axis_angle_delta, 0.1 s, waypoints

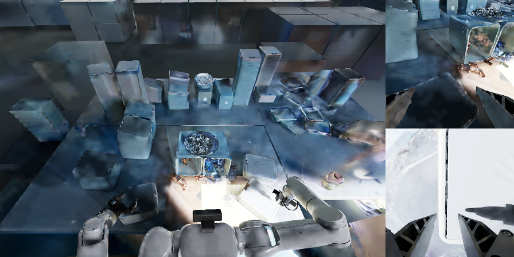R 245 -542 128, 0 -1 -100, 70 71 -1, 27. L 254 405 325, 77 -30 -56, -36 -93 0, 83. Camera -112 60 1269, 69 -3 -72, -5 -100 -1

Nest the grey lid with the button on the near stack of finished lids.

right position: -1.3 -0.1 -0.3; rotation: 0.82 0.08 -0.57 1.6; gripper: 2.8
